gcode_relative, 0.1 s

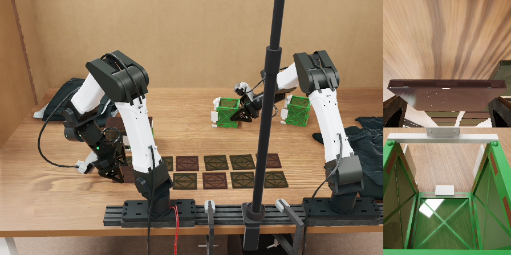R 494 -4 43, 17 82 -55, 98 -21 -1, 78. L 166 370 33, 1 -47 -88, 100 0 1, 74. Camera -862 171 862, 84 -1 -54, -1 -100 0

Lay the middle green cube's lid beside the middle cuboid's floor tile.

T1 G91 G1 X1.2 Y-0.2 Z-1.3 A0.0 B0.0 C0.0 S66.5
T2 G91 G1 X-0.7 Y0.4 Z-2.9 A0.0 B0.0 C0.0 S68.2
